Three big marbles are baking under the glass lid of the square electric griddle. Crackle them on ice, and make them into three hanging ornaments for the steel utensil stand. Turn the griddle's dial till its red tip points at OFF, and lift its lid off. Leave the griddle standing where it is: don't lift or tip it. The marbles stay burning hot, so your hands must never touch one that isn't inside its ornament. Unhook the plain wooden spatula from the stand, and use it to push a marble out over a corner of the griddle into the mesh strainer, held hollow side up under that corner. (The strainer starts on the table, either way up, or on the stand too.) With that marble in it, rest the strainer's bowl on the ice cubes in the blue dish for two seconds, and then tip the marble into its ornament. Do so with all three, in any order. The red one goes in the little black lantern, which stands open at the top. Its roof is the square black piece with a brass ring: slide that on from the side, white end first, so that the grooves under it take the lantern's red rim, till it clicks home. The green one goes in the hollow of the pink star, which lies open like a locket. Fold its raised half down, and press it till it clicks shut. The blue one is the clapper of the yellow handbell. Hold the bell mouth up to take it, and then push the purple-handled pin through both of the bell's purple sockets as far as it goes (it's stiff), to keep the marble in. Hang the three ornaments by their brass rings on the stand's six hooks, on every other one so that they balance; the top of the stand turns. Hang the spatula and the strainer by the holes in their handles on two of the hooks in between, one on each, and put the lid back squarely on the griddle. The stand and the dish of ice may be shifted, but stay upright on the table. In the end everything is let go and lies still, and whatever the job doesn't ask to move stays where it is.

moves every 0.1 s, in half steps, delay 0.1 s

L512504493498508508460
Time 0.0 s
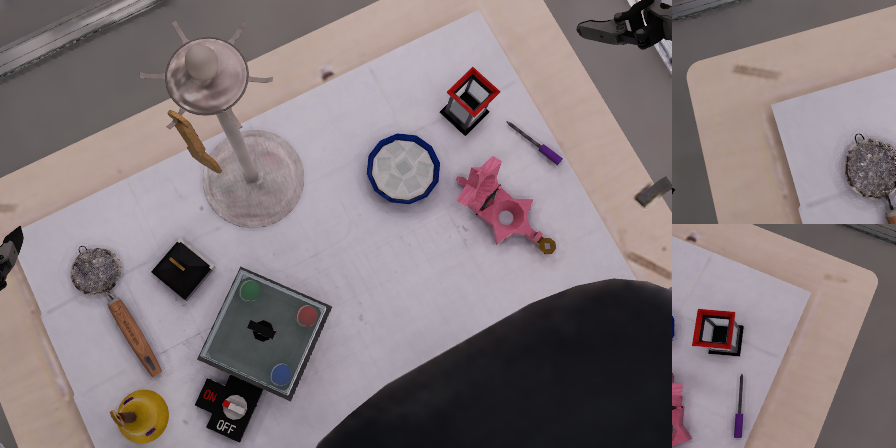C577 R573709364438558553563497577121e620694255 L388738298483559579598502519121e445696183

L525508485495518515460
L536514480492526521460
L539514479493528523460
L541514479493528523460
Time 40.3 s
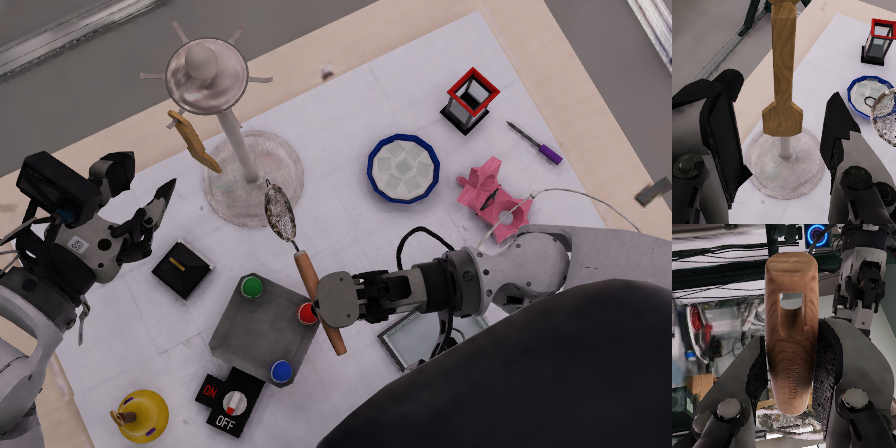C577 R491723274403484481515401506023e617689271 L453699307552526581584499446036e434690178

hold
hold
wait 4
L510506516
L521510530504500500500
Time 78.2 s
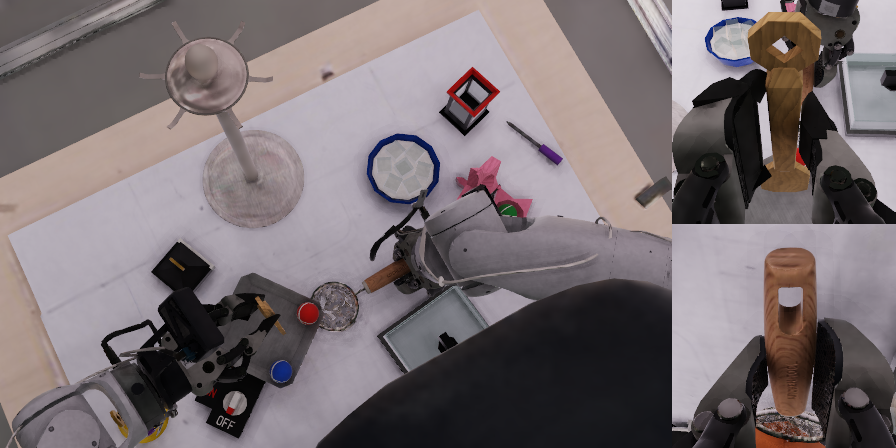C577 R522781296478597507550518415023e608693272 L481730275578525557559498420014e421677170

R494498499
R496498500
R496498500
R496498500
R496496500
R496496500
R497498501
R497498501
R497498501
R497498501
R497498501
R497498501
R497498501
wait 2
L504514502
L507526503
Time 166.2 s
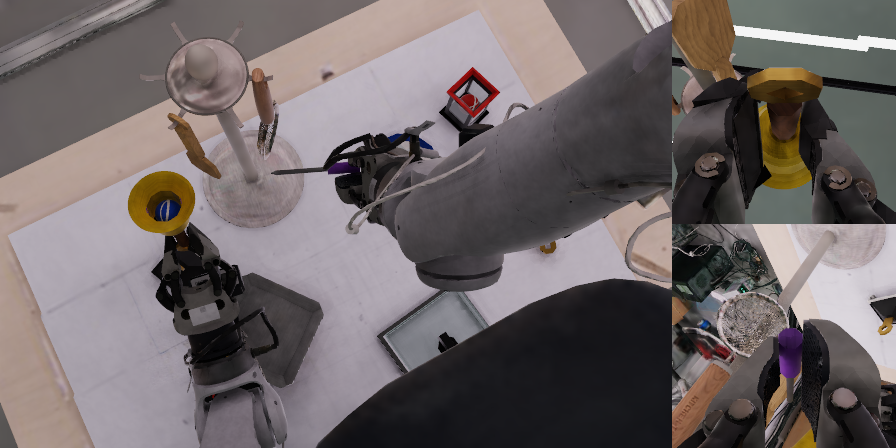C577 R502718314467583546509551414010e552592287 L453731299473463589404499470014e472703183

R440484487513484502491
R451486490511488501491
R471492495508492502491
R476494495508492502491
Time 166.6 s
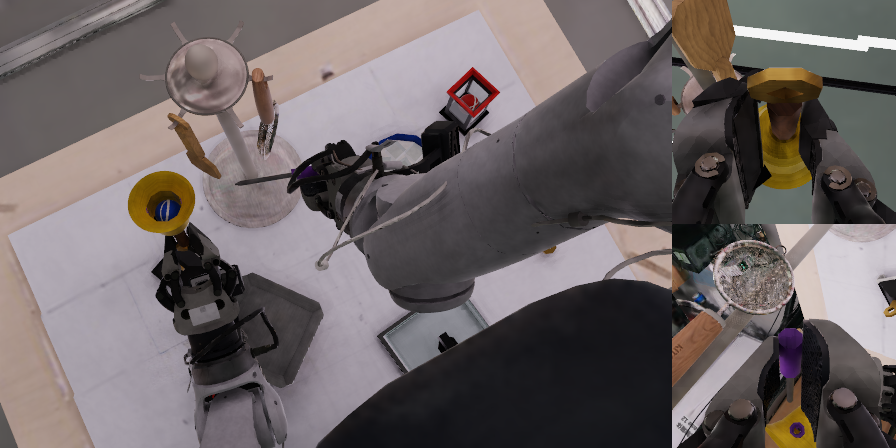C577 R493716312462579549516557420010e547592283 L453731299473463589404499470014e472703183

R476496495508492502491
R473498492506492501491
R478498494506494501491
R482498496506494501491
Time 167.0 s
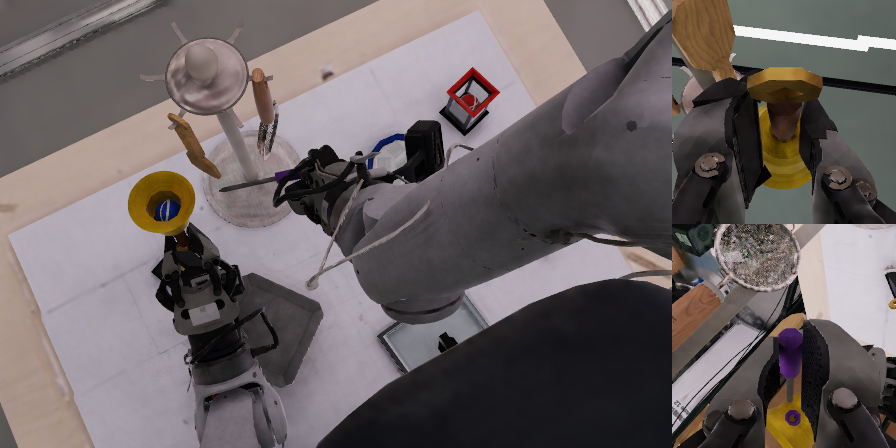C577 R488715311459576551519561423010e544593281 L453731299473463589404499470014e472703183

R483498494504494500491
R482498496504494502491
R482496496504494502491
R488498497
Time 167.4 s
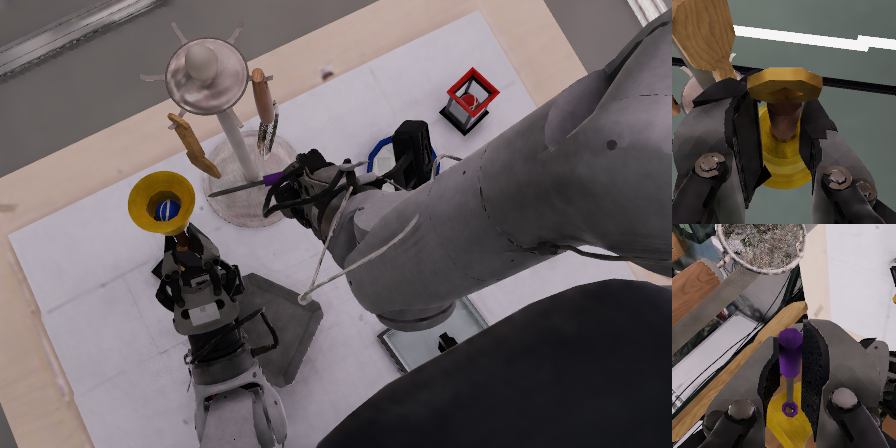C577 R486714310457574551521563426010e542593280 L453731299473463589404499470014e472703183

R494500499
hold
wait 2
R491500500502500501491
R487502500
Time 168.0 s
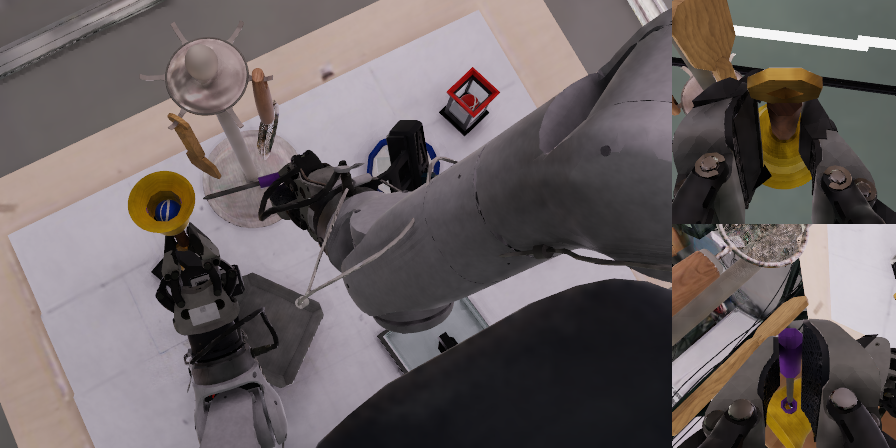C577 R484714311456574551522564426010e542594280 L453731299473463589404499470014e472703183

R489502499
R491502500502498501491
R489502499
R492502498
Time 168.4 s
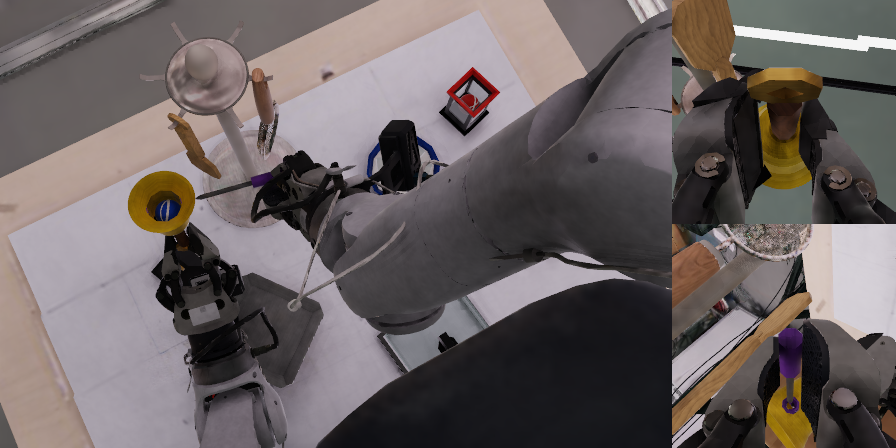C577 R482715310455573552522565427010e541595280 L453731299473463589404499470014e472703183

R496502500
hold
hold
hold
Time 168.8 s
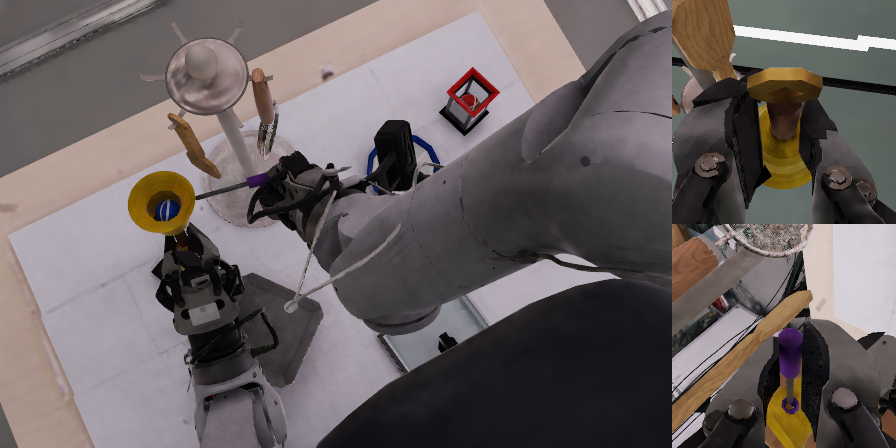C577 R482715311455573552522565427010e540595279 L453731299473463589404499470014e472703183

hold
R495500497
R489500495
R486498493
R486500493
R486500493501502498491
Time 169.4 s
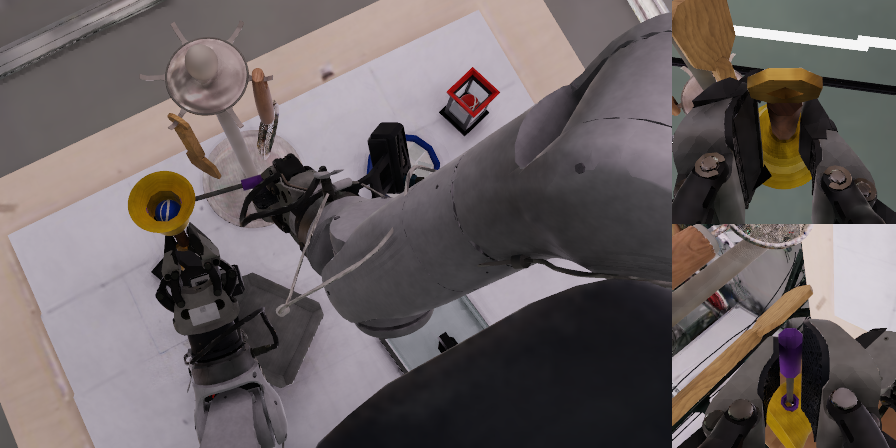C577 R480715310456573552522565427010e539596279 L453731299473463589405499470014e472703183

R486500493
R480498491e502508510
R482500491e505510513
R481502493
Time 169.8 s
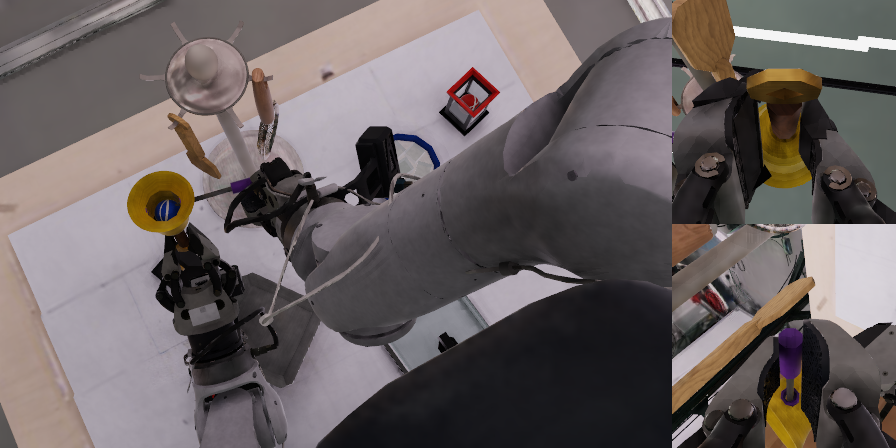C577 R476714309457573553522566428010e538597279 L453731299473463589405499470014e472703183

R481500493
R481500493
R480500491
R482502491
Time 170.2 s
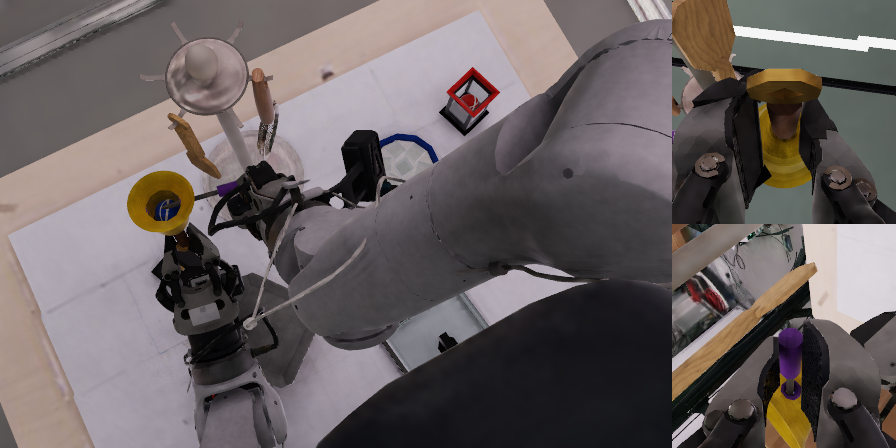C577 R473714308456573553522565428010e537598279 L453731299473463589405499470014e472703183

R479502492
R481502493e497510505
R482500491e498510508
R482500491
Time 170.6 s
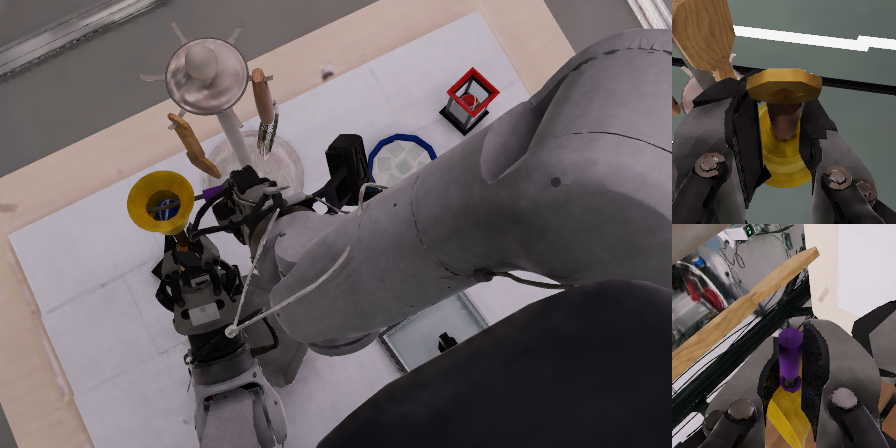C577 R469714307457573553522566428010e536599278 L453731299473463589405499470014e472703183

R481500493
R481502493
R484502492
R487502494
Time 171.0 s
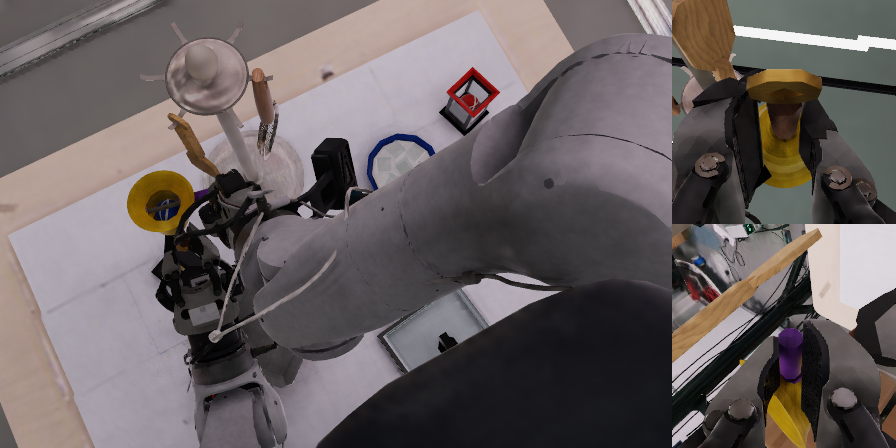C577 R466714306457573553522566428010e535600278 L452731299473463589405499470014e472703183

R487500494
R486500491
R485500491
R483500490 L504500502
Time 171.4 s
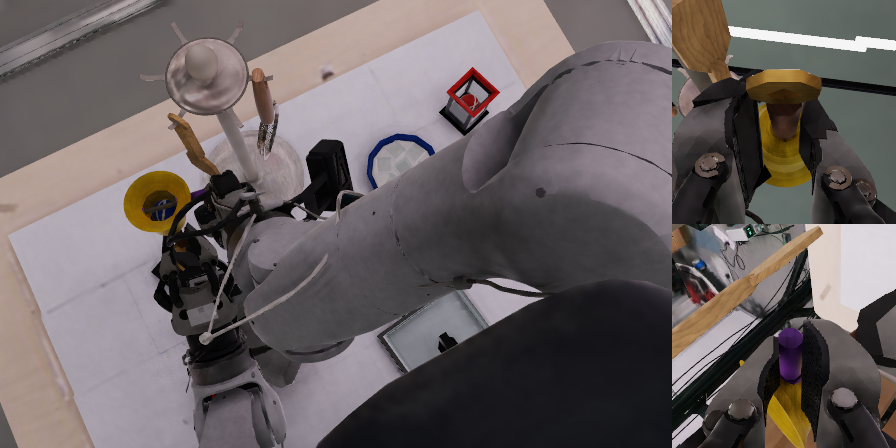C577 R465715306458573554522566428010e534601278 L452731299472463589405499470014e472703183

R481500489e499508506 L506498501
R479498488e501508507 L508498502
R477498487 L510496502
R476496486 L512496503
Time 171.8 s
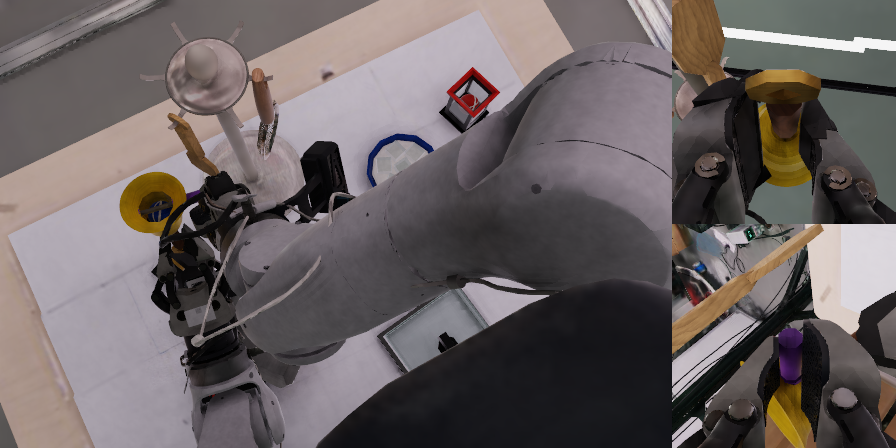C577 R464715306459573554522565428010e533602278 L451731299471464589405499469014e472703183

R474496485496496503491 L512496503
R473496483498496504490 L514496504
R500500500500500500490 L516494503
R500500500 L518494504
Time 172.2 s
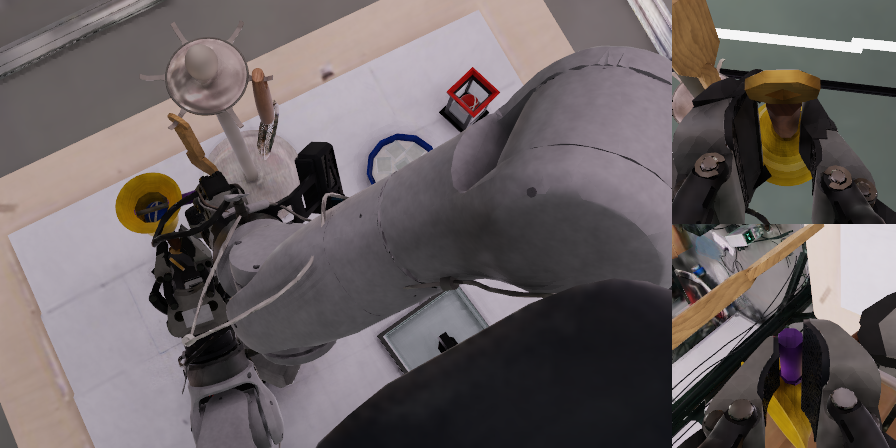C577 R463715306460574554522565427010e533603278 L450732298471464588405499468014e472703183

L518494504
R493498497 L514494502
R494498495 L514494502
R494498495499500502520 L514494504
R494498495499500502520 L514496504
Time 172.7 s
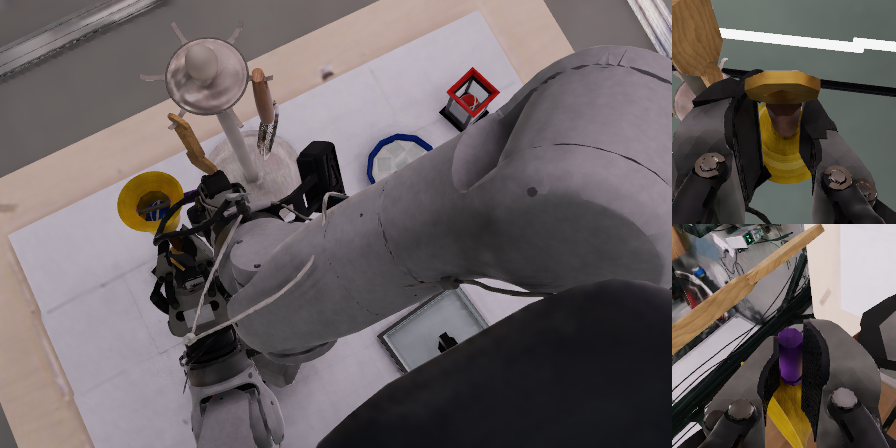C577 R463715306460574554522565427013e533603278 L451731299472463589405499469014e472703183

R494500495499498502516 L512496503
hold
hold
L498504499
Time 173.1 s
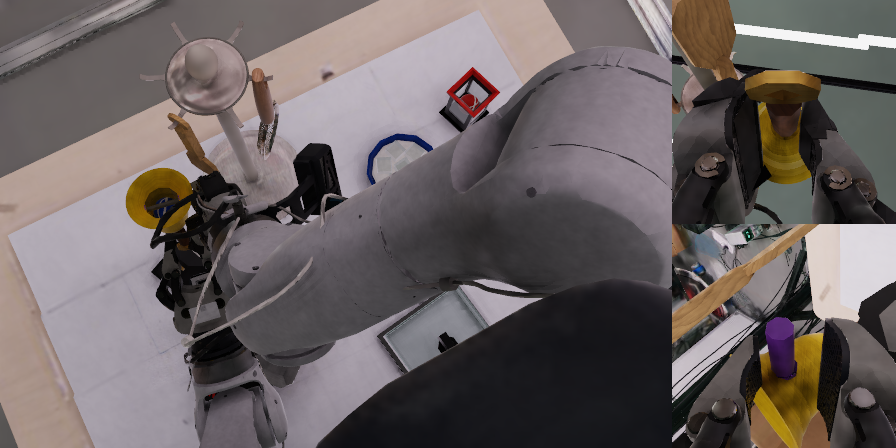C577 R462715305459574554522565427029e533602278 L453731299473462589404499471014e472703183

L498504499
L498504499
L498504499
L498504499
L498504499
hold
R510482489
R518464475
R523452469
R525448465
R517466479
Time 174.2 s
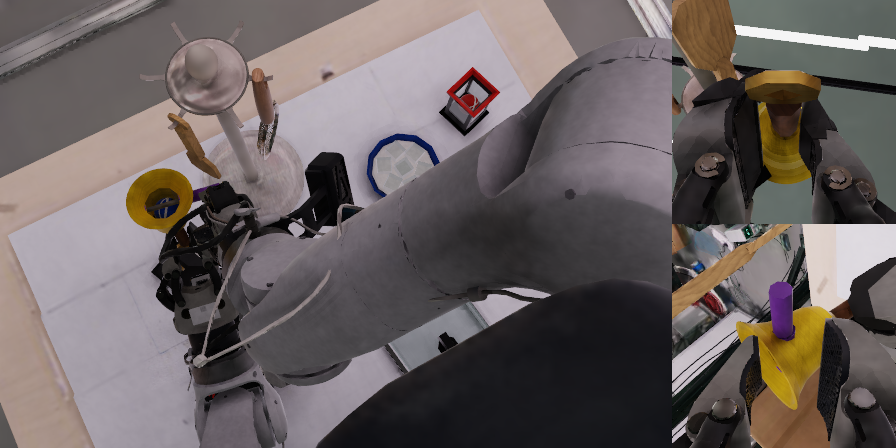C577 R467708299459574553522565427029e536597276 L453731299473463589404499471014e472703183

R504486495
hold
hold
hold
R524512514494510499540 L494486495488504503490
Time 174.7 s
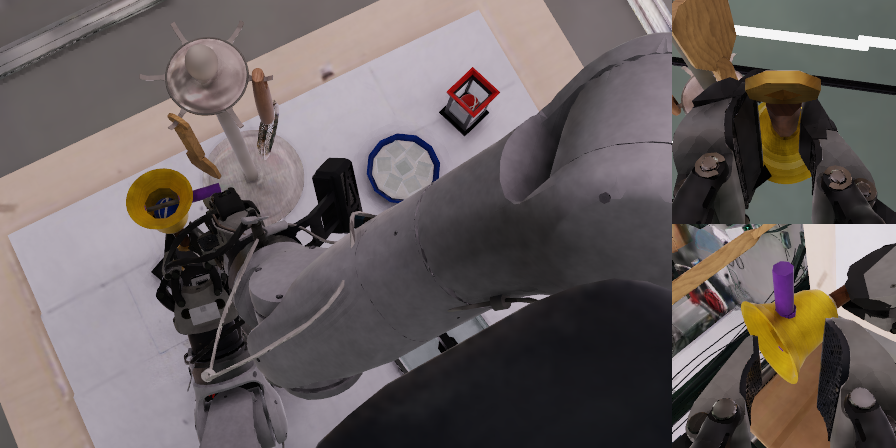C577 R467706298459574553522565427029e538594277 L453731299473463589404499470014e470702180

R547526527487516498540 L488472488477508507490
R560536533484520497528 L489460477477510511490
R561538531484522497509 L494464480477512511490
R554534526484520497500 L497468483481512508490
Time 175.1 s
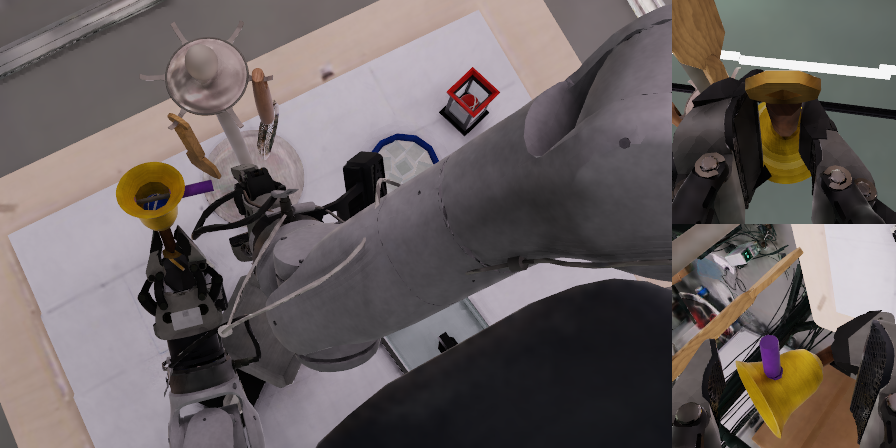C577 R477712304467579551513557419069e542596282 L449726297480478596403489477014e464700168

R553536527484520497500 L497468483481512511490
R554536530483522499500 L499470484481512513490
R552534527485520499500 L496472485483512512490
R551534528485520499500 L496472485483514512490
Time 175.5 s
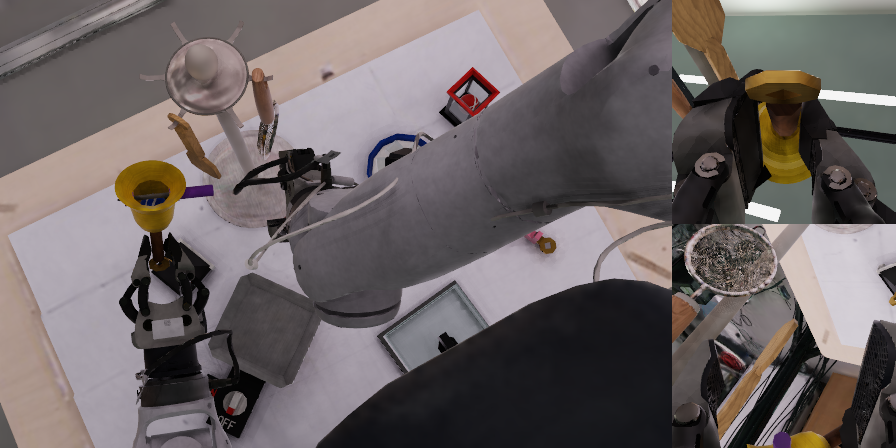C577 R488718310475585546502548412069e548599289 L449721294489491599403479487014e455695159

R555538528484522497500 L497472483482514514490
R553536529484520497500 L498472486484514515490e465472470
R551536528485520499500 L500474487485514513490
R553540532485522499500 L498474486484514515490
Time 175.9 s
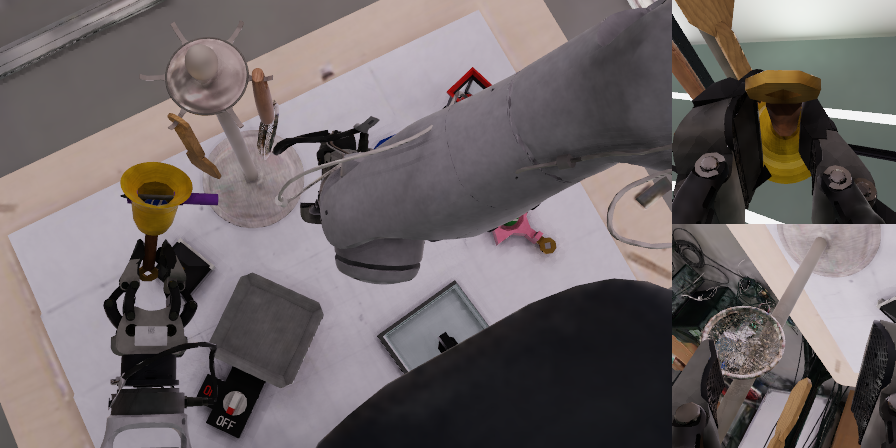C577 R498726315482590539490538408069e554603295 L448717292499504600405469500014e446689153

R553540529486522498500 L500476487486514516490
R552538531486522498500 L502476487488516516490
R553540529484520497500 L504478486488516516490
R554542530486520498500 L502478487488516516490
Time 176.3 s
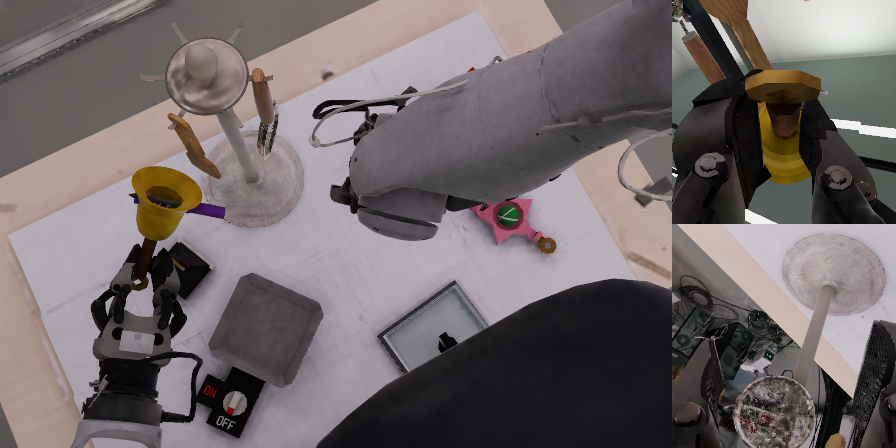C577 R508733321488594531478528407069e560608300 L449713289509515599410460514014e438683150

R554544530486522498500 L505478489488516516490
R555546528485522499500 L504478491490516517490
R554544530485522499500 L505476494492516516490
R553546527486522498500 L505478494491516518490
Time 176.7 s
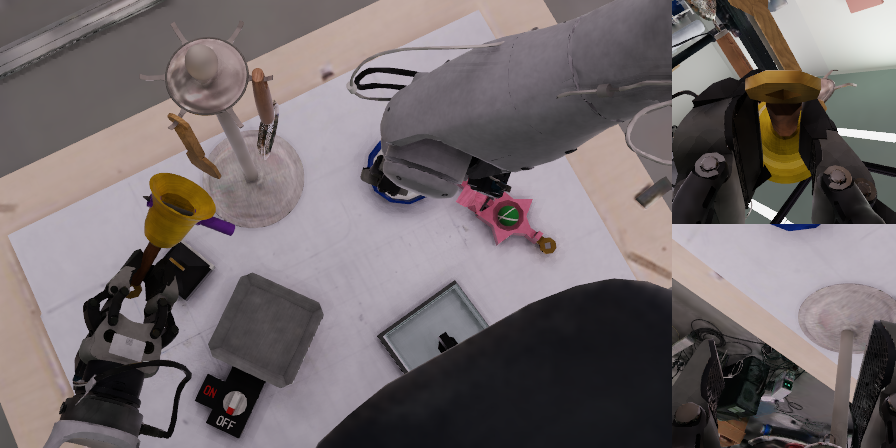C577 R519742326493597522464518408069e566614304 L450710287518525595417452528014e431676149

R553548529486522498500 L507478494491518520490
R550548526486522498500 L507476494493518519490
R550550526486522498500 L506476496495516520490
R547554522483522499500 L508480497492518521490
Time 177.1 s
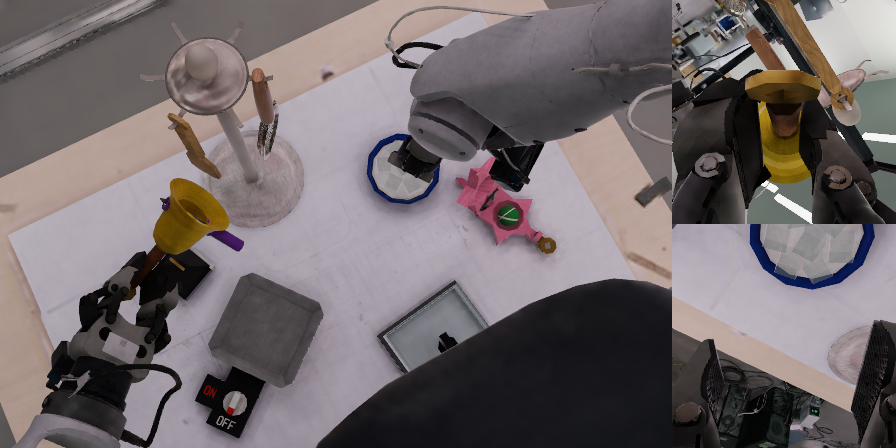C577 R527750331497599514453511412069e570621307 L451707285525533591427445540014e425671150

R544550519486522498500 L510480498495516520490
R535552514486522498500 L511478501496518522490
R529560509483524499500 L516478499493522528490
R517540506490516498500 L517476501494522531490
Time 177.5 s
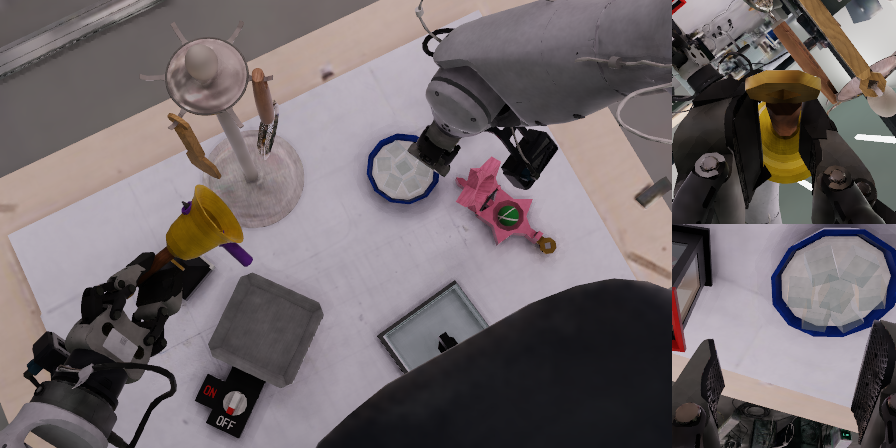C577 R536762334499600501438501421069e573630309 L454704284531544584445436554014e420666153

R506516501498506499500 L519476502496522531490
R496500500 L520478505496522531490
R496500500 L521480508498522532490
L521478512498522532490
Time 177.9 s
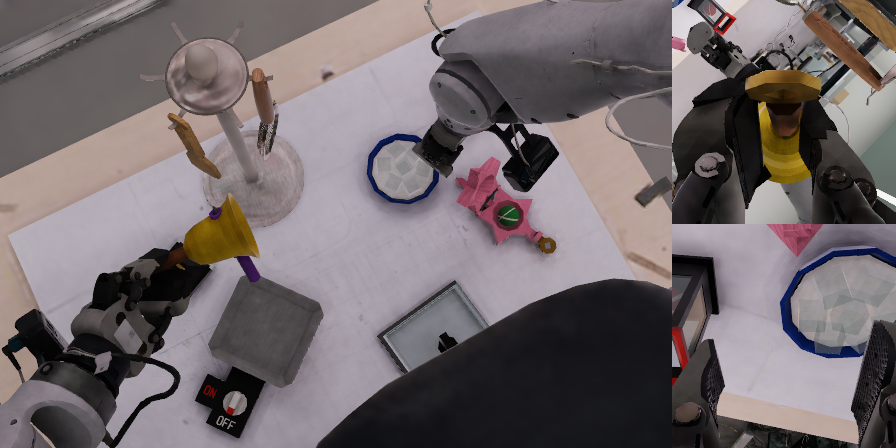C577 R537764334500600501436500423069e573634309 L457701285533555577470428563014e416665159

L523480513498520532490
L524478516502520534490
L524480514502520534490
L524480516500518533490
